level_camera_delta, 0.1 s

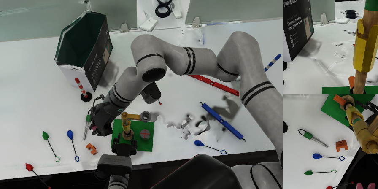R -134 730 175, -46 86 -22, 47 3 -88, 14. L -58 950 192, 7 54 84, 99 2 -10, 44. Camera 1017, 0 93 36, 100 0 0

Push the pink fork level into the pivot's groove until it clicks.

R500500500500500500486 L505504511499500498501
